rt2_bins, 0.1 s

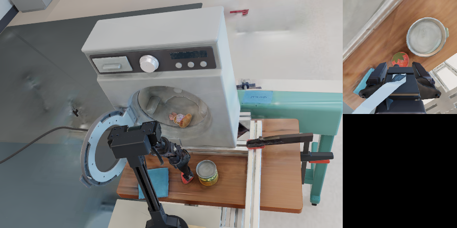R 241 47 64, 12 1 -99, -64 -77 -8, 49. Camera -196 -256 923, 58 34 -74, 23 -94 -26

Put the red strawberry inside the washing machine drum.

0 128 128 128 128 128 128 0
